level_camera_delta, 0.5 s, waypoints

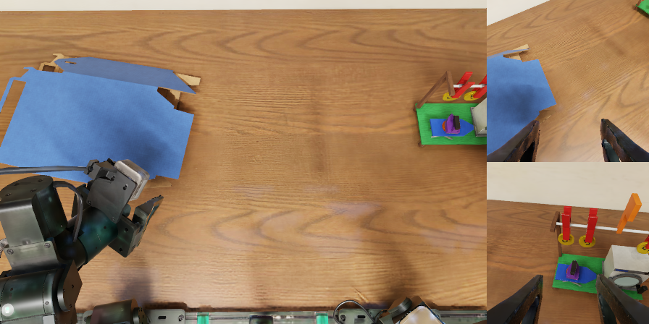R 452 653 260, -13 41 90, 99 0 14, 43. L -155 613 156, 44 62 65, 83 -1 -56, 50. Camera 883, 0 95 32, 100 0 0

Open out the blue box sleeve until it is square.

R288526517498447500501 L500500500500500500499
